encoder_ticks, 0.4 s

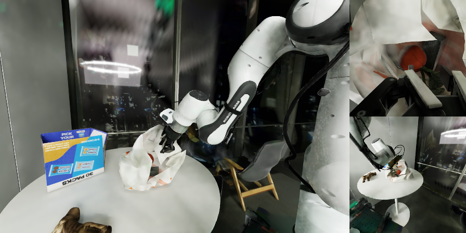R joints 7 -3 -9 -144 -63 182 -8, 572 65 177, 63 2 -78, -73 36 -58, 44. Camera 27 476 436, 74 -66 -14, -66 -75 4
2129,2010,1946,407,1332,4115,1955,44

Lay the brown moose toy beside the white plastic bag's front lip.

2223,1858,1970,307,1471,3965,1926,44
